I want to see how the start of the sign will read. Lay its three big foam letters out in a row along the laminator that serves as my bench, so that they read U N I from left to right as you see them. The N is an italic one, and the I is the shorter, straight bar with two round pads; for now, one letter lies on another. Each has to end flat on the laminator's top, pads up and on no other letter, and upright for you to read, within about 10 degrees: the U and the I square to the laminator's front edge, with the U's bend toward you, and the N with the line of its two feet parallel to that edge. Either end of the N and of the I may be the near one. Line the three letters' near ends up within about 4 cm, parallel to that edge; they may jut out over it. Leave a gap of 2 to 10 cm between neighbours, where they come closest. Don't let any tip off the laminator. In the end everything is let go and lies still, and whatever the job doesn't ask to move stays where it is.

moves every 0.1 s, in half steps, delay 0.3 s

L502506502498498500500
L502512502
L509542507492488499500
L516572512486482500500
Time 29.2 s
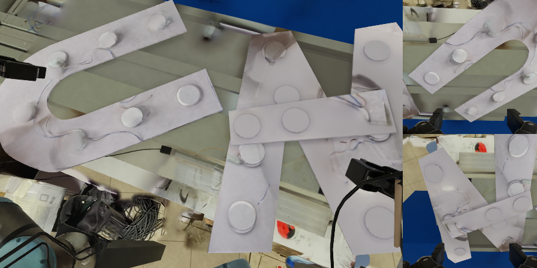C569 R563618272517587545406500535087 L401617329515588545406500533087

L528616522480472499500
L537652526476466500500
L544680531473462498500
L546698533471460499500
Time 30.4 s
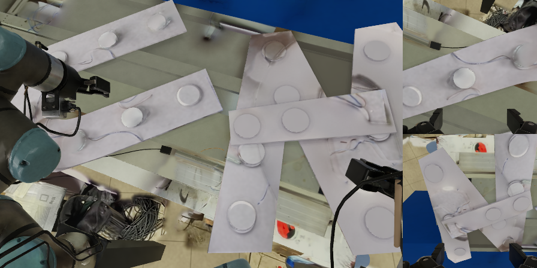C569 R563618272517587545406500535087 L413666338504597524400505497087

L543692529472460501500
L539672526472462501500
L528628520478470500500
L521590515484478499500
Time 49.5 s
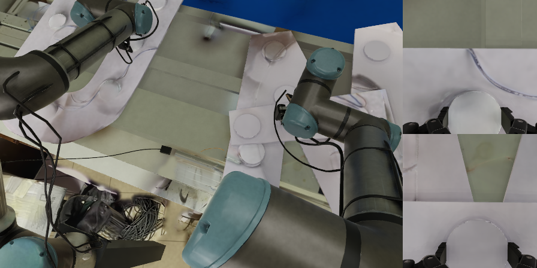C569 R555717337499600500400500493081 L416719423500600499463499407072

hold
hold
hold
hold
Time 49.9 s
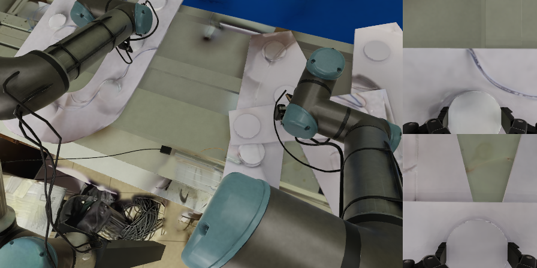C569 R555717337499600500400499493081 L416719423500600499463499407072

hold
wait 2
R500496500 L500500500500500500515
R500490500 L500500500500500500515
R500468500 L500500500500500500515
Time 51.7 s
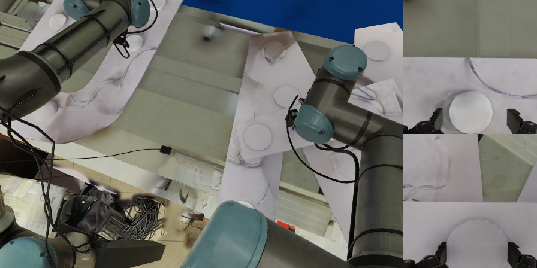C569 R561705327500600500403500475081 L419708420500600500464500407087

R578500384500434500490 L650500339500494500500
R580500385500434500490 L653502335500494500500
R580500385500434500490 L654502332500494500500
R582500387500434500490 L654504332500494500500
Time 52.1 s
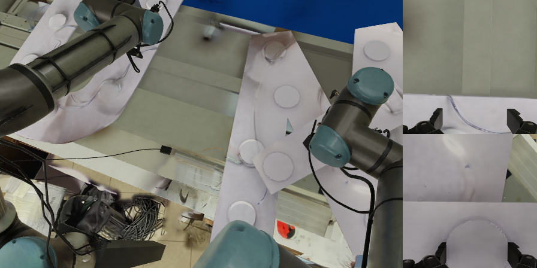C569 R570705314500600500413500451081 L434705405500600500466500406087

R583500389500434500490 L654504332500494500500
R581500393500436500490 L654504332500494500500
R580500397500438500490 L654502332500494500500
R570500411502446500490 L654502332500494500500
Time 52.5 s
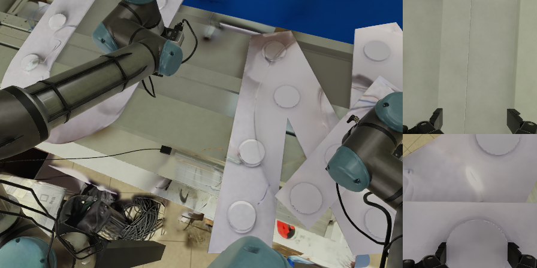C569 R579705301500600500427500431081 L450705387500600500468500405087

R560502425502454500490 L652502333500492500500
R542502446502466500490 L652502333500492500500
R529502465500476500490 L652504333500492500500
R515500479500486500490 L654504332500494502500
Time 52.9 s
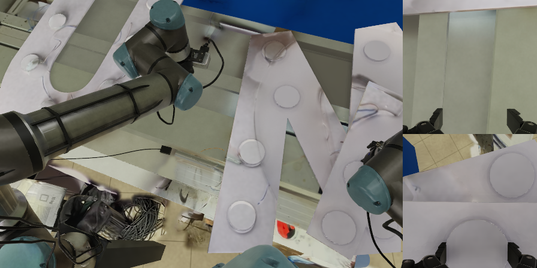C569 R590705288500600500450500413081 L471705365500600500471500404087

R508500488500492500490 L654504330500494502500
R503500493 L654504330
L652504331500494500500
L644514342500494500500
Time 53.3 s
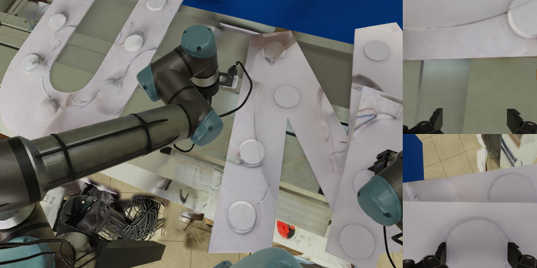C569 R594705283500600500461500408081 L490706345500600500475500403087

L636526354500494500500
L606540383
L582550411
L551546443
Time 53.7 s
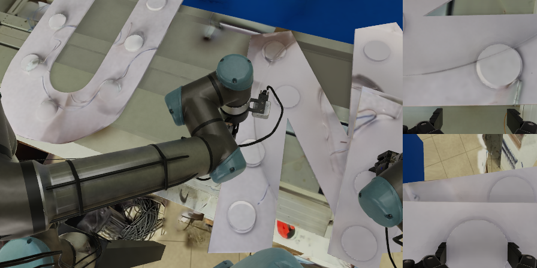C569 R594705282500600500462500408081 L506706328500600500477500403087

L531540466
L515528481
L507520491
L503514495
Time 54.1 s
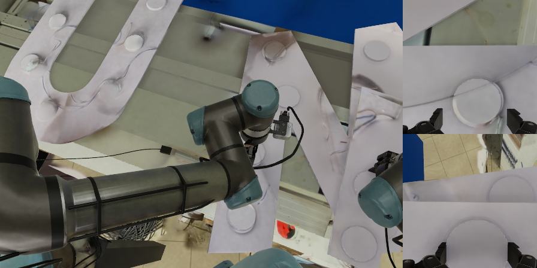C569 R594705282500600500462500408081 L519710314500600500478500402087

L499510496
L500508498
L500506498
L500504498
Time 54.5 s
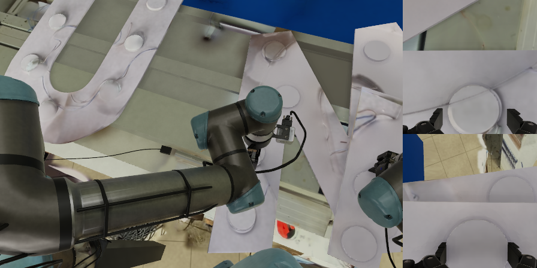C569 R594705282500600500462500408081 L521712312500600500479500402087

hold
hold
hold
hold
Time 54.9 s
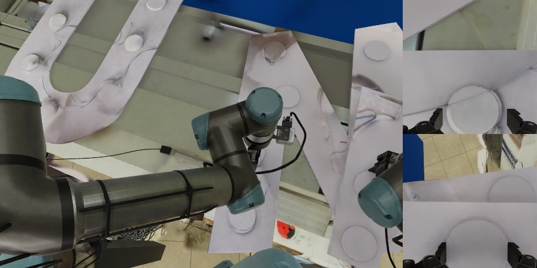C569 R594705282500600500462500408081 L521713312500600500478500402087

hold
L498500502
L498502502
L498504502
L498506502
L496508503
L496508503
L497508505
L497508505
L497508505
L496508503
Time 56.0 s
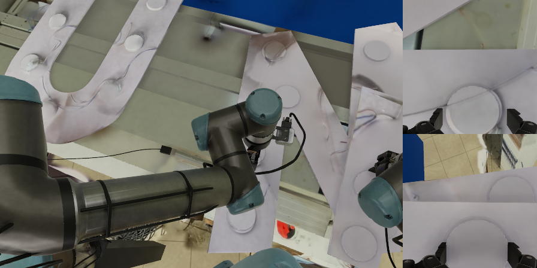C569 R594705282500600500462500408081 L520714312500600500478500402087

L496508503
L496508503
L496510503
L497510505
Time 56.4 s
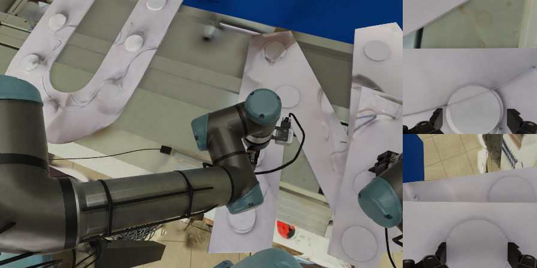C569 R594705282500600500462500408081 L520715312500600500478500402087

L497510505
L497508505
L498508502
L498508502
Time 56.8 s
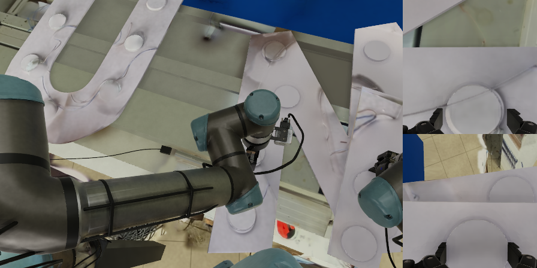C569 R594705282500600500462500408081 L520716312500600500478500402087

L498508502
L498508502
L498510502
L498510502
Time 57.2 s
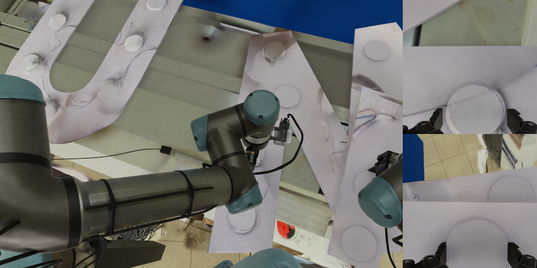C569 R594705282500600500462500408081 L520717313500600500478500402087

L498510502
L500510502
L500510502
L500508502
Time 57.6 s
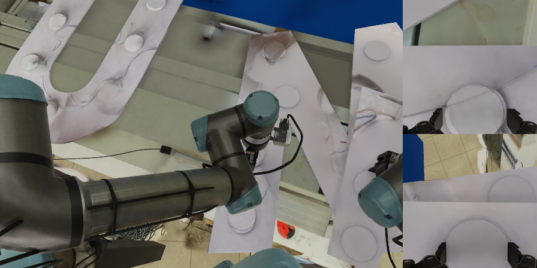C569 R594705282500600500462500408081 L520718313500600500478500402087

L498508502
L498508500
L498508500
L498510500
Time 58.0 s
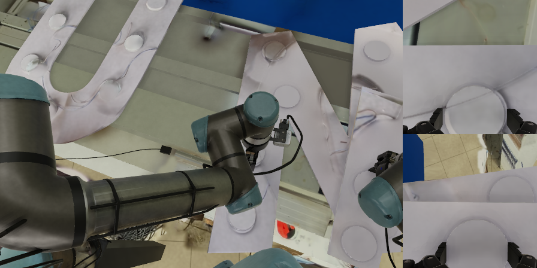C569 R594705282500600500462500408081 L520719313500600500478500402087

L498510502
L500510502
L500510502
L500508502
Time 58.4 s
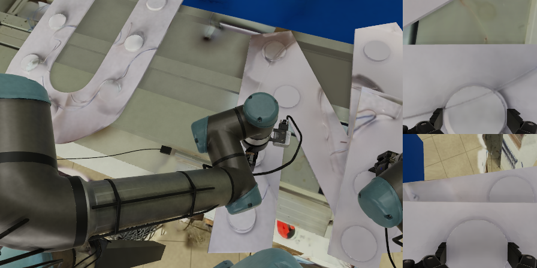C569 R594705282500600500462500408081 L519720313500600500478500402087

L498508502
L498508502
L498508502
L498510502
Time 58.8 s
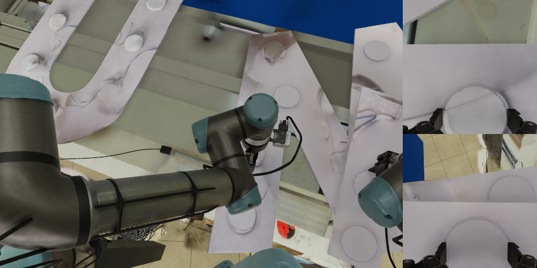C569 R594705282500600500462500408081 L520721313500600500478500402087

L498510500
L500500500
hold
L500498500
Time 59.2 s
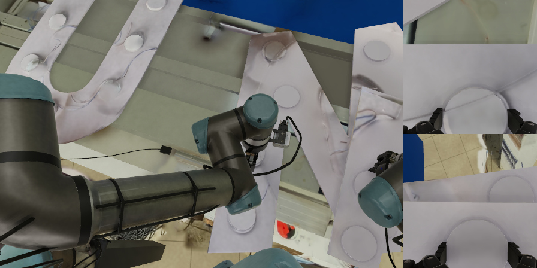C569 R594705282500600500462500408081 L520721313500600500478500402087

L498496500
L498494500
L500494500
L500492500
L502492500
L502492502
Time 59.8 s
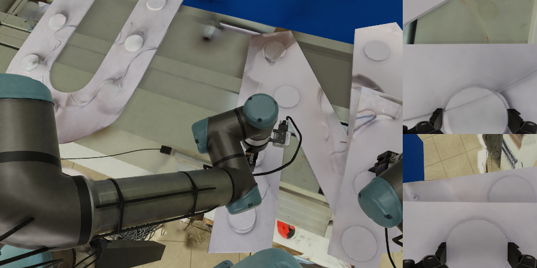C569 R594705282500600500462500408081 L520721313500600500478500402087

L504490501
L502488502
L502490500500500498482
L502492500500500498482
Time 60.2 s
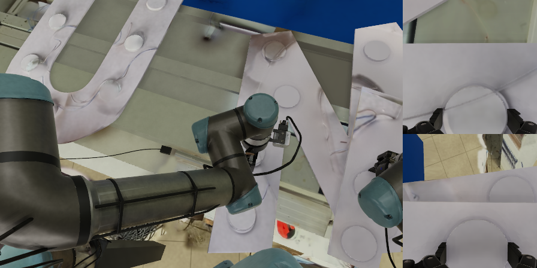C569 R594705282500600500462500408081 L519721313500600500478500402087

L502494500500500498482
L500496500
L500498502500500500488
L500498502500500500487
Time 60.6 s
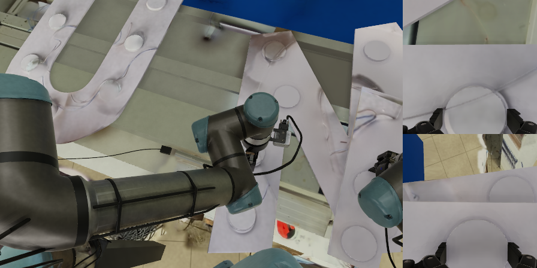C569 R594705282500600500462500408081 L520720313500600500478500402085

L500498502500500500487
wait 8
L500498500
L500496500502500502490
L500490500
L500484500503500504490
L494486501
L487488504501502504490
L466492514500506502490
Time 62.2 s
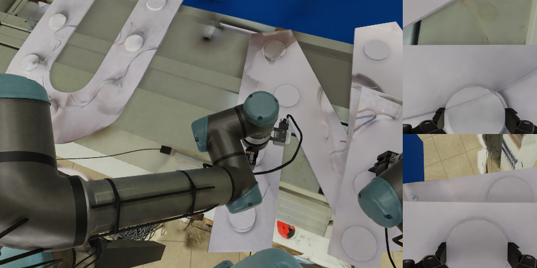C569 R594705282500600500462500408081 L520719313500600500479500402082

L449494523500508502490
L419498538500514502490
L399500549500516502490
L381500563500520500490
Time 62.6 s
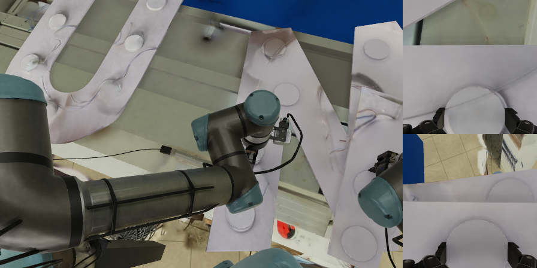C569 R594705282500600500462500408081 L518717314499600501478501402082

L370502570500520500490
L363502578500522500490
L361502580500522500490
L362502584500522500490
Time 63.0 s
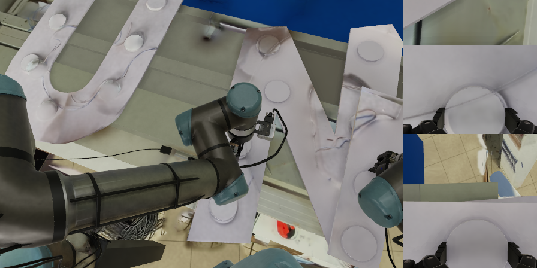C569 R594705282500600500462500408081 L507717320498600501472501404082

L363502588498522500490
L365502591498522500490
L366502595498524500490
L368502597500524500490
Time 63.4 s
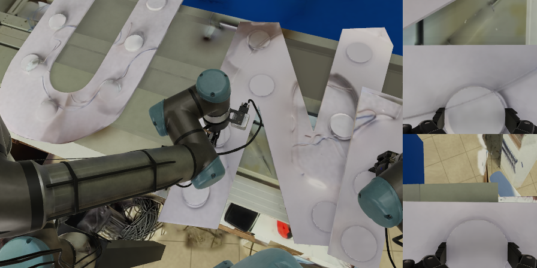C569 R594705282500600500462500408081 L491717329499600501464501407082

L371502601500524500490
L377502600500522500490
L381502601500522502490
L394502593500520502490
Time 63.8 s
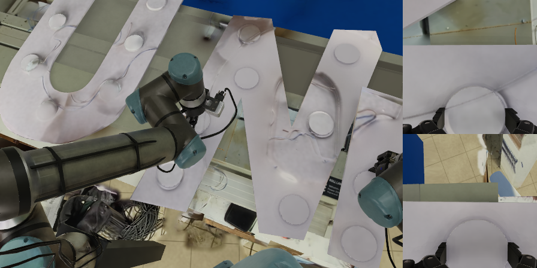C569 R594705282500600500462500408081 L477717340499600501456500410082

L407504585500518502490
L428508565498514500490
L447512547498510498490
L466516530498506498490
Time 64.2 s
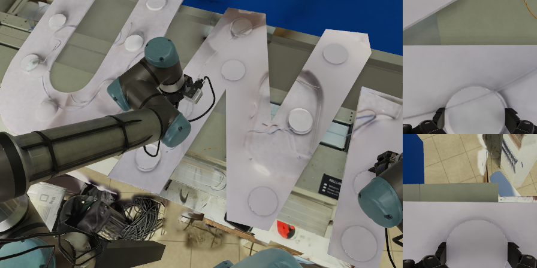C569 R594705282500600500462500408081 L461717353499600502447501415082

L481520517495504497490
L491520508
L494518503
L498512500
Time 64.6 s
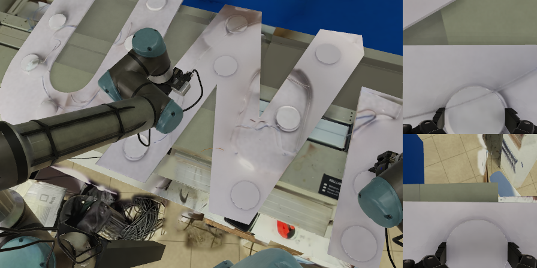C569 R594705282500600500462500408081 L454717360499600502444501417082

L498510498
L500506498
L500506498
L500504498
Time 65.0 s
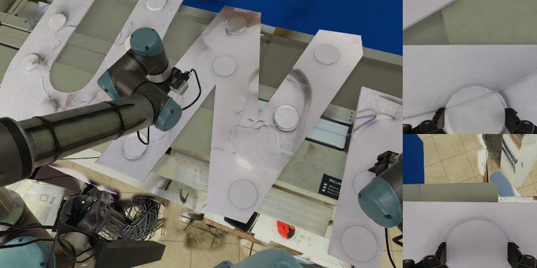C569 R594705282500600500462500408081 L453719361500600501443500418082

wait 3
R500502500 L500502498500500500514
R500504500 L500502498500500500505
R500514500 L500502498500500500505
R500524500 L500502498500500500505
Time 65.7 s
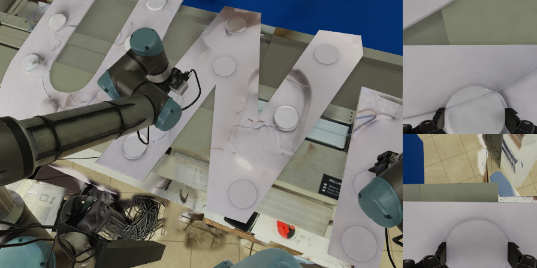C569 R594705282500600500462500408081 L453720361500600500443500418082

R500538500 L500494498500500500505
R498550500 L500484500
R498558500 L497452494
R498562500 L494420489
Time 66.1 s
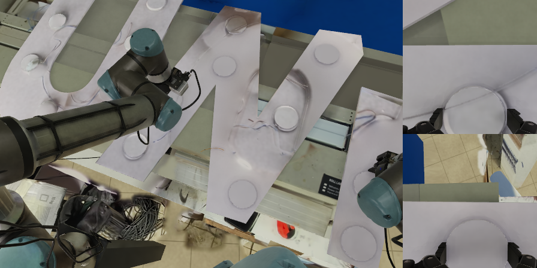C569 R594706282500600500462500408081 L453720361500600500443500418087

R498558500 L474384452
R500554500 L455360412
R500540500 L432352369
R500530500 L412354336
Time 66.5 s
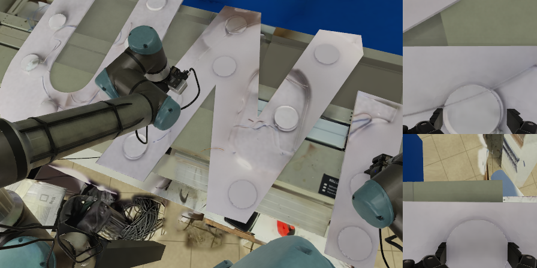C569 R594713282500600500462500408081 L453716360500600500443500418087

R500518498 L421382355
R500510498 L434412381
R500506498 L457446422
L474470454
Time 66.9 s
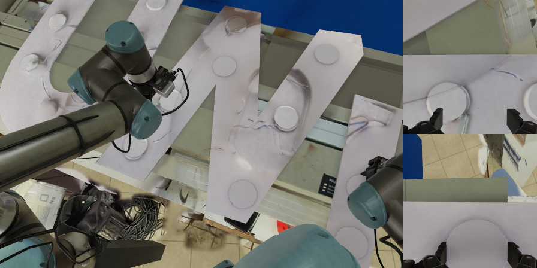C569 R594718282500600500462500408081 L446698347500600500443500418087

L486484476
L494492489
L497496494
hold
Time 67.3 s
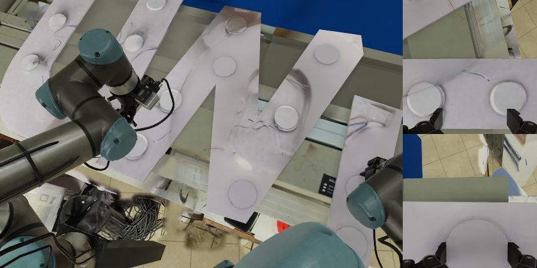C569 R594719282500600500462500408081 L439690336500600500443500418087

hold
L503502504
L503502506
L503502506
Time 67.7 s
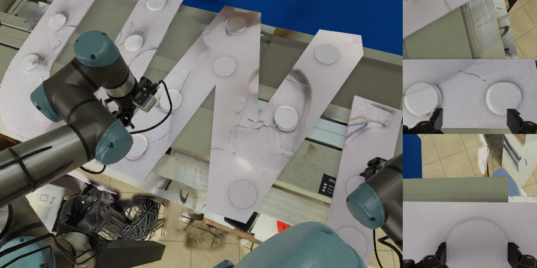C569 R594719282500600500462500408081 L439689334500600500443500418087

L503500506
L503500504
hold
hold
hold
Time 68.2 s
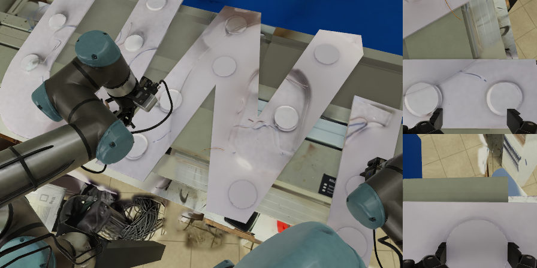C569 R594719282500600500462500408081 L439690334500600500443500418087

hold
R498502500
R498504500
R500504500500500502514
R500504500500500502507
R500504502500500502507
R500502502500500500507
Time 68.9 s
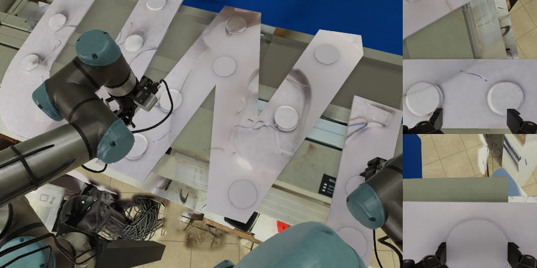C569 R594719282500600500462500408081 L439690335500600500443500418087

R500502502500500500507
hold
hold
hold
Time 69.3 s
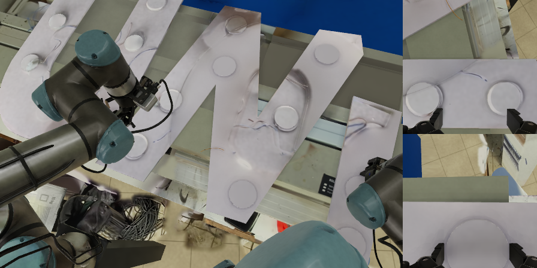C569 R594720282500600500462500408087 L439690335500600500443501418087

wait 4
R500492498
R500484498
R497452494
R494420491
R464386455
R436362421
R406354384
R381356356
